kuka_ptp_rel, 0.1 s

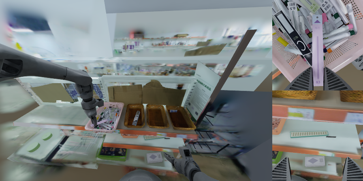R joints -107 -1 3 -142 1 -45 2, 300 -245 -35, 64 0 -77, 1 -100 0, 119. L joints -70 46 147 -96 -90 61 -15, 462 364 118, -6 10 -99, -68 -74 -3, 23. Base. Camera 54 24 676, 85 -1 -52, -2 -100 -2

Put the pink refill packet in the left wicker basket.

L: PTP_REL {A1 -0.64, A2 0.21, A3 0.22, A4 -0.50, A5 0.09, A6 0.46, A7 0.13}
L: GRIP(18.0)
